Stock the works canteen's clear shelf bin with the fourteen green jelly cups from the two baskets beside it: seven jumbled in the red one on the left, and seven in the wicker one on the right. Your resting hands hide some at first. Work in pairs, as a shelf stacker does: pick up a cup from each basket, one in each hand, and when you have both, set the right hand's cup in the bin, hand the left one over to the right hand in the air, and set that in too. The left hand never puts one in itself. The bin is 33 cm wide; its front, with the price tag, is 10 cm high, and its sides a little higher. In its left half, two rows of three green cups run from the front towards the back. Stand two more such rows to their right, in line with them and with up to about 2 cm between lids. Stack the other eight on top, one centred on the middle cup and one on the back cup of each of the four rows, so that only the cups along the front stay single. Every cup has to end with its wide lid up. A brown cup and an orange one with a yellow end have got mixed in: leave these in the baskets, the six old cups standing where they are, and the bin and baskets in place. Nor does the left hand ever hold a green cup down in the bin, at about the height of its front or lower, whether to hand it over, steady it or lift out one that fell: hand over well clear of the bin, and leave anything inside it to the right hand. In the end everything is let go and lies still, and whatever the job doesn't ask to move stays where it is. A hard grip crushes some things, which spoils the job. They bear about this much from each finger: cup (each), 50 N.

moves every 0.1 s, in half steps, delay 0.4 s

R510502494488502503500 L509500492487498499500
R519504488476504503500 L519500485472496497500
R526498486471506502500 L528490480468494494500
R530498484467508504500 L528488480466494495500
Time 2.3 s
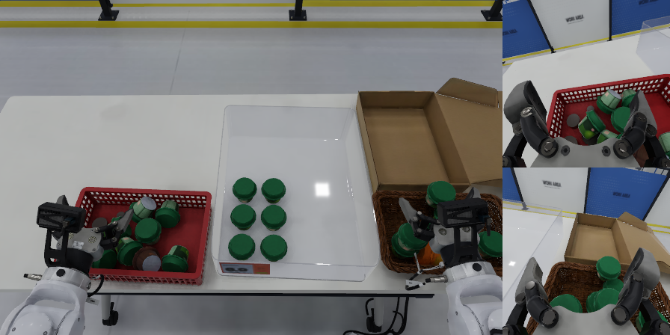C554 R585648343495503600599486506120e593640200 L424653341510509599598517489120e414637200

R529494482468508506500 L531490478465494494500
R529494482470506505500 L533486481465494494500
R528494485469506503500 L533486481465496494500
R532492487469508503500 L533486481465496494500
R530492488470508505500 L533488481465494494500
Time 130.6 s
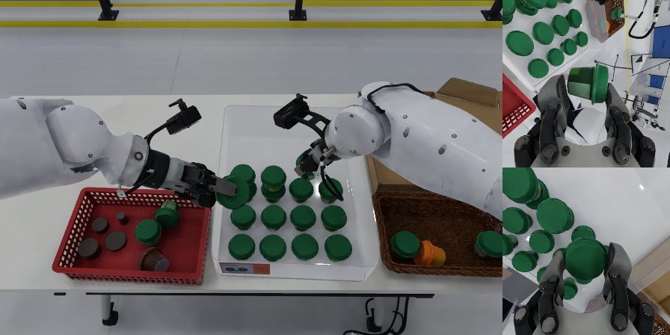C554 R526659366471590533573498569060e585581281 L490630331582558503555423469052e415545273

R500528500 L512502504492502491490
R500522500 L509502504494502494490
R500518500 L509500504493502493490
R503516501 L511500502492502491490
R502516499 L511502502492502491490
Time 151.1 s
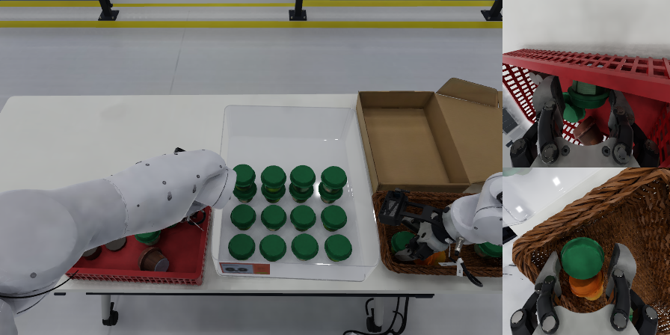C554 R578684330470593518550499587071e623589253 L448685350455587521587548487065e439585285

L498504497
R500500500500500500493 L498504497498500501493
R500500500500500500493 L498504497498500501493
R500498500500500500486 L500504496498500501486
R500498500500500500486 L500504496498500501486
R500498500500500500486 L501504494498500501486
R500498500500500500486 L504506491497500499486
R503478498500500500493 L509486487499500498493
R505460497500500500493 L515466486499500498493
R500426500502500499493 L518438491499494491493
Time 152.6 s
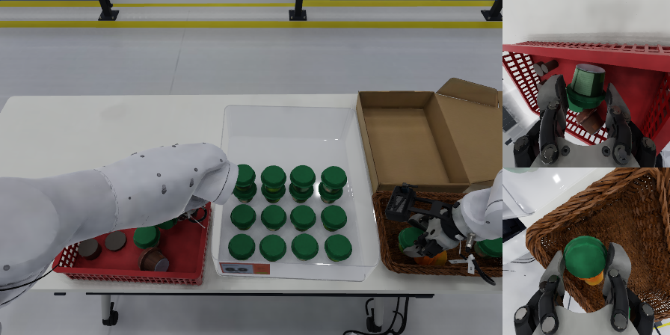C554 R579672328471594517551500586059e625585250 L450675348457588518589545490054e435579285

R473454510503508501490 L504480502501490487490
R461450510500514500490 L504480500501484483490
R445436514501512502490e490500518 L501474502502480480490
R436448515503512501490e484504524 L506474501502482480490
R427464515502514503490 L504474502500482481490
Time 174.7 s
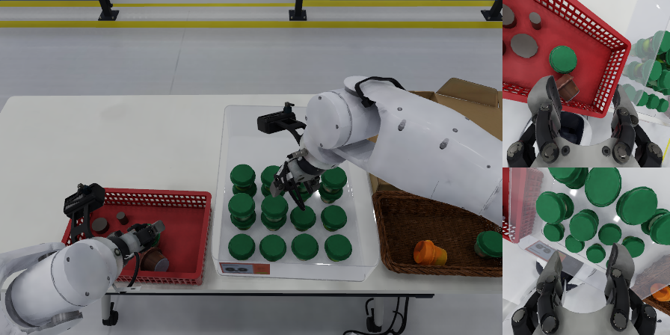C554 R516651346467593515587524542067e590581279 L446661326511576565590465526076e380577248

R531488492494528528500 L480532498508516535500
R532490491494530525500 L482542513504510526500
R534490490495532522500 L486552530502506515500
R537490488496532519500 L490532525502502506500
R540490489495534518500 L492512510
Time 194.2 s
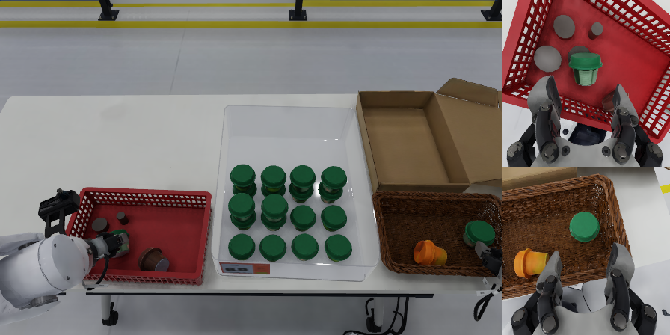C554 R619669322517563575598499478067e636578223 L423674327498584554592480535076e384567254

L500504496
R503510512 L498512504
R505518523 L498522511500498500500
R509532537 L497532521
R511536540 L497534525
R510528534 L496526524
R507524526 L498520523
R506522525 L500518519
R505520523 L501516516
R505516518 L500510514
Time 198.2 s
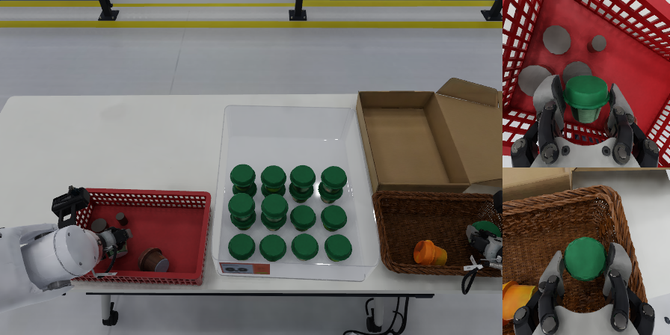C554 R623676334517564575598498480061e632578237 L422680334501585553591477535063e387572259

R475456506503494501490 L528478503509508492490
R463462509501490502490 L528480503508512497490
R450458508500482500490 L539472509512520500490
R439446512503480501490 L546468509513524499490
R436458515503480501490 L546470509514522500490
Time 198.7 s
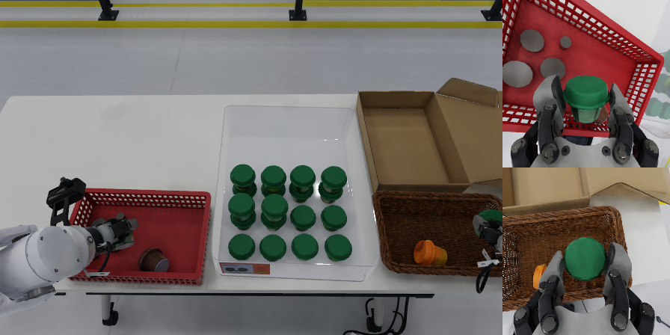C554 R615659334511563577599499486061e636575225 L431670334515578560589462526063e382569251

R429468514501480502490 L546470509517522501490
R428474513501480502490e496502517 L548470508517522501490
R426478514501478502490e497502521 L545470507515522502490
R424488510500478500490 L545470507515522502490e500504500
R424492510500480500490 L543470508517520501490e500506500
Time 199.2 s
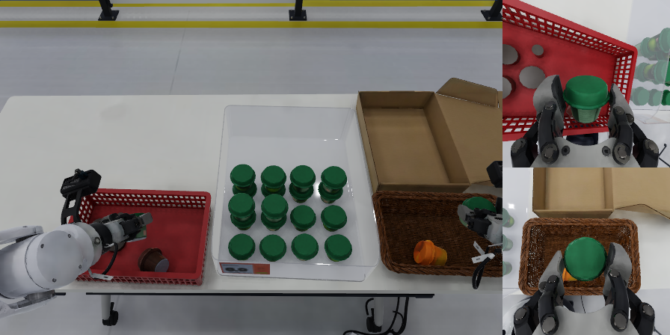C554 R599650336498564577600499504061e635574226 L443662336528569566592461502063e382568251

R423494509500480500490 L543470508517520501490
R424496510500478500490 L543470508518520503490
R422498511500478500490 L543470508518520503490
R426500511500480500490 L542474507519520504490
R426500511501480502490e485506540 L542472507519520504490
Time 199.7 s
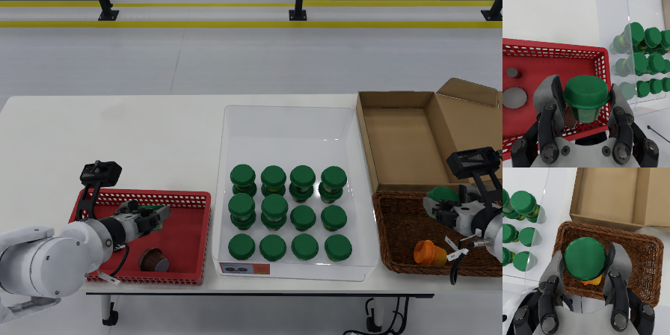C554 R583647338486564576598499520061e634573232 L452656338538561569591464482063e382568252

R426502511501480502490e484510538 L541472505518518505490
R426502511500480500490 L539472506518518505490
R425502512500480500490 L540474508520518506490e506504510
R428502513500480500490 L538474507520518506490e506506510
R428506513500482500490 L534476509520516506490
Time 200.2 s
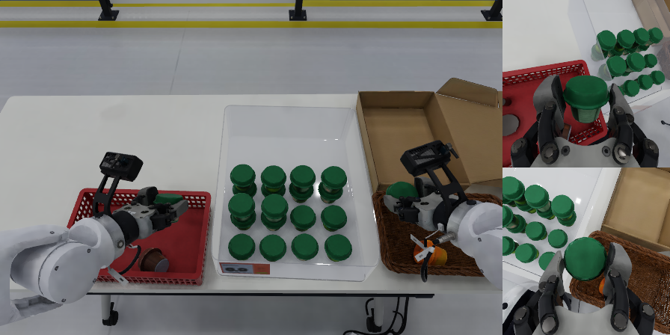C554 R564647341471563572593499538061e630572243 L462649340548551571588472462063e384568255

R428506513500482500490 L537474510520516506490
R426506511500482500490e471514540 L536476508520516506490
R429510512500486500490e469520541 L534476509521516508490
R428516513499490503490 L532476510521514510490
R434518511500490500490 L530476510520512509490
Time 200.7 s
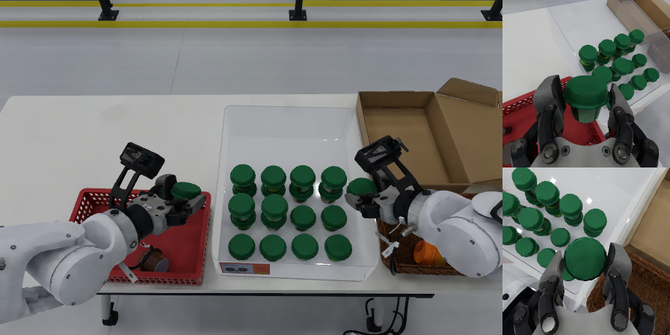C554 R545648343459564566584499554061e623572254 L472642341556541571582485444063e387567259

R460512508 L519484507513508506490
R475522506 L519486507514510508490
R483530506 L523482507517512508490
R482534502 L526480507517510508490e508502509
R488528503 L519486507513508506490e506504506
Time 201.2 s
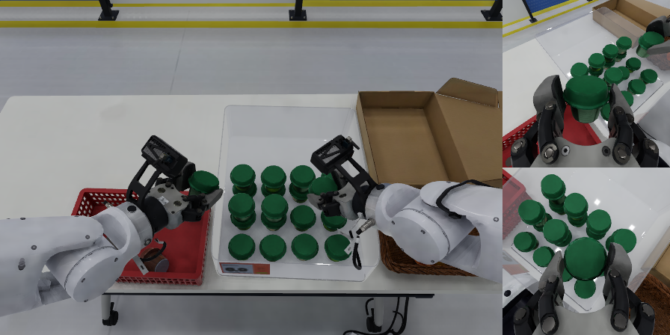C554 R529651345453564561579498562061e616576263 L480637342562534571575500434063e390566262

R494516502 L518486505512506504490
R497506499e501512497 L515488505510506505490
Re504510495 L515488505510506505490
L511488507509506504490
L510490505508504505490
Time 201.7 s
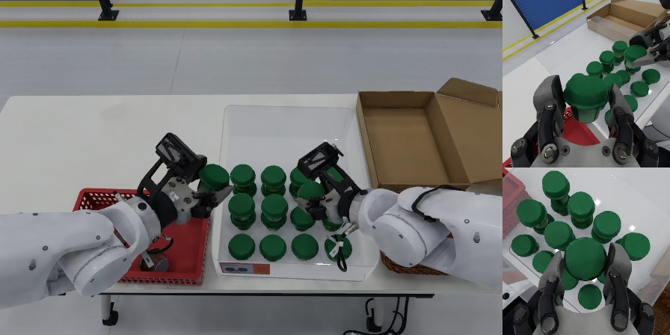C554 R526657346453564561579498562061e612578267 L485633343566529569569514428063e393566265

L510490505509504506490
L509492504508504505490
L504496502
L499498503
hold
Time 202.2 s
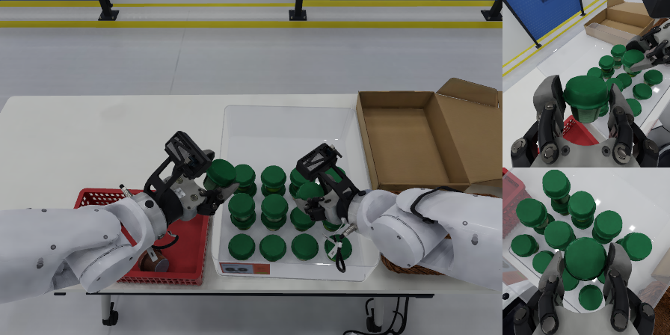C554 R526657346453564561579498562061e612580267 L489631344568527568565521427063e394565266

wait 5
R496518505501494502490
R492536510501488502490
R494548506500490500490
R498542504499494498490
R498536501499494498490
R497528502
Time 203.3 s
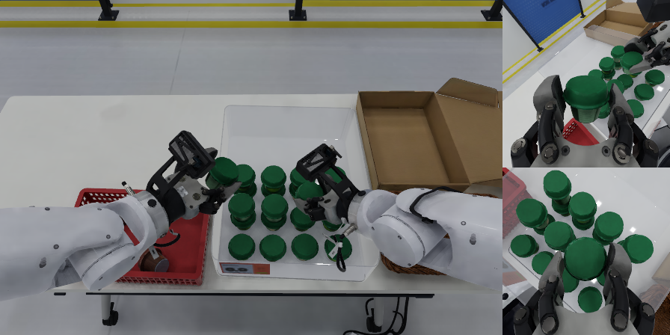C554 R525659347450563560576499565061e611581267 L489631344568526568564523427063e395565267

R497522499500496500490
R496518498
R499516498
R497516499
R497516499
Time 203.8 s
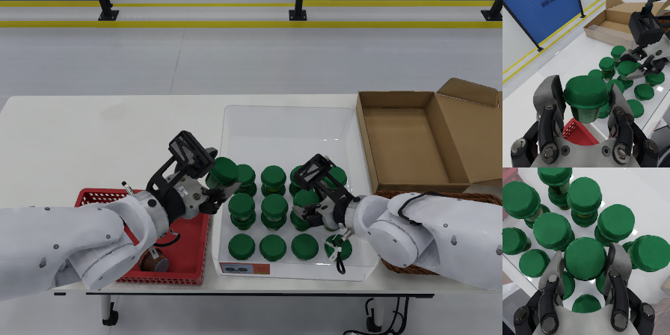C554 R524667348448563558573498568061e608584269 L489631344568526568564523427063e395565267

R497516499e499516498
R498512497e501514497
R498504497
R501504497
R501504497
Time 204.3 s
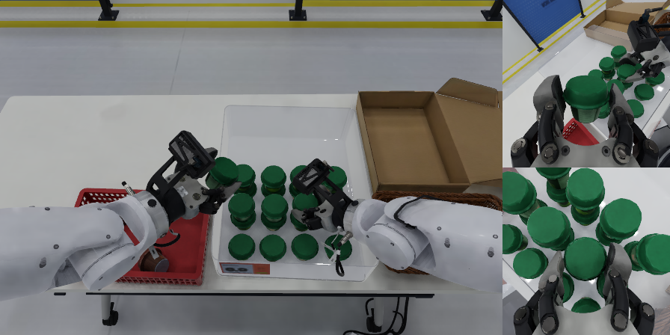C554 R524671348448563557573498569061e607586269 L489631344568526568564523427063e395565267

R501504497
R501504497
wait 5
R499502498498500501514
R499502498498500501507
R502482496
R503458501
R504432500498500501500
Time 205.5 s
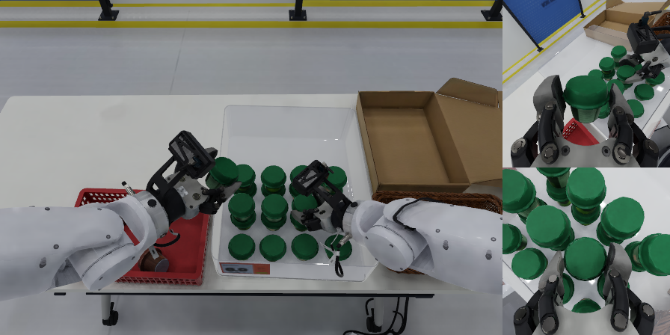C554 R524672348447563557573499569065e608587269 L489631344568526568564523427063e395565267

R502420496495498503500
R500430500
R502434499486496504500 L517502501
R505428492473492505500 L533502500
R504434510487496506500e509484492 L527502497
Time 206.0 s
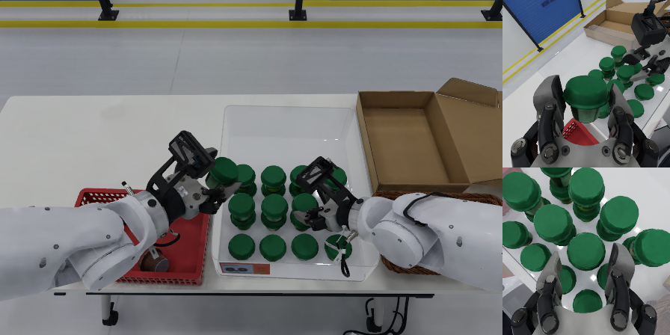C554 R526663346447566554573501569068e611583267 L489631344568526568564523427063e395565267

R507440512489496505500e507490493 L539502499
R506442494477494505500 L559506500501500502490
R506442506484496505500 L556502495
R506442510486496504500 L553504497502502499490e527522521
R507444500481494503500 L562506501e534526524
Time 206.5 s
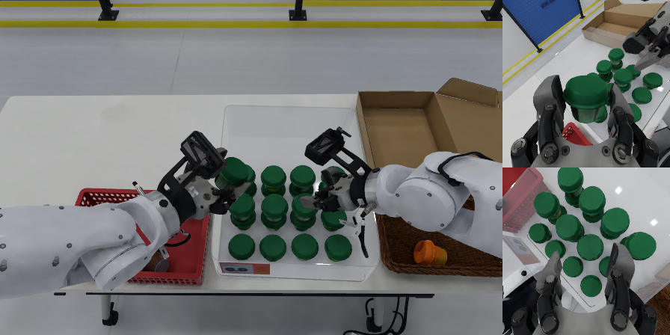C554 R527650343442573537568518571068e614576265 L496631344568526568564524427063e400566271

R506438506484496505500 L570506494500502500490
R506440506484496505500 L564504497501502502490
R506448501483496503500 L557504500
R503448505486496504500 L551502498
R503458505490496504500 L541504498500502500490
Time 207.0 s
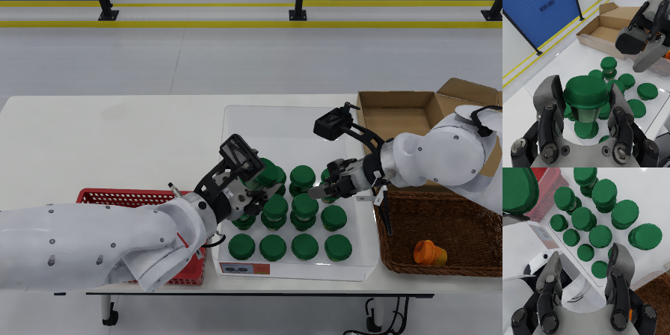C554 R529639342439576523565531570068e613573266 L510632343569525568563525427063e408569276

R502464506492498503500 L533502500e519520507
R500468504492498503500e493502507 L526502500e513518506
R499470503495498503500e494504506 L522500501
R498476504495500503500 L518502498
R498480501495498503500 L514502500
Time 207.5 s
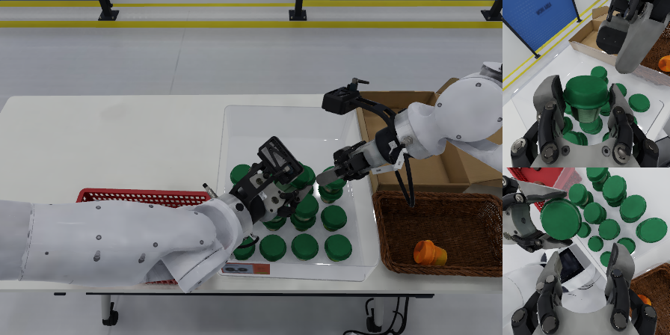C554 R531631341437577510562542567068e611570268 L522633343570525567561527426063e416572281

R498478501497498502500 L516502499500500500490
R499478503497500502500 L516502499
R498478504497500502500 L513502499
R499484506 L507502500
R498488504
